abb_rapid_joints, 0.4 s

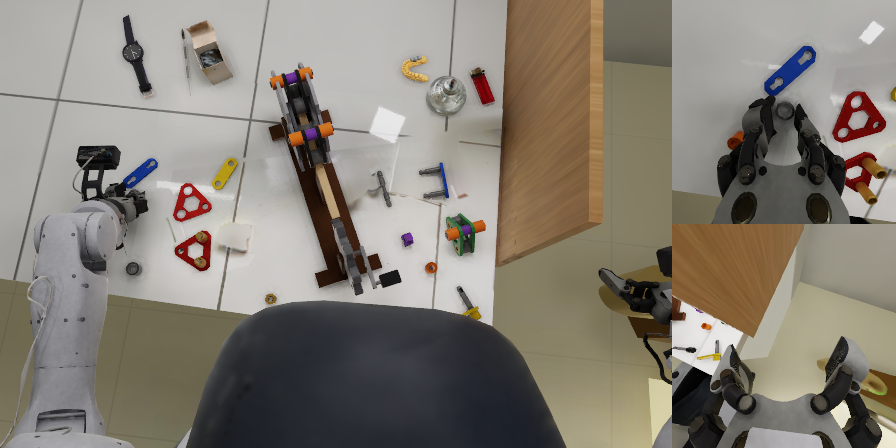R joints -105 -65 137 -114 -33 -45 65, 354 -447 206, 75 30 -58, 38 -93 1, 121. L joints 90 -65 -101 -92 63 -2 -57, 404 447 19, 50 7 -87, 15 -99 0, 25. Camera 177 14 1030, 21 2 -98, 11 -99 0
T_ROB_R: MoveAbsJ [-104.6,-64.5,136.9,-113.9,-33.4,-45.5,64.5], vmax, fine, tool0;
T_ROB_R: g_MoveTo 120.6;
T_ROB_L: MoveAbsJ [89.6,-65.4,-100.6,-91.5,62.6,-1.6,-57.1], vmax, fine, tool0;
T_ROB_L: g_MoveTo 25.1;

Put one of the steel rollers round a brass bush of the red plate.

T_ROB_L: MoveAbsJ [92.7,-65.8,-101.4,-100.2,62.4,1.5,-62.4], vmax, fine, tool0;
T_ROB_L: g_MoveTo 0.0;
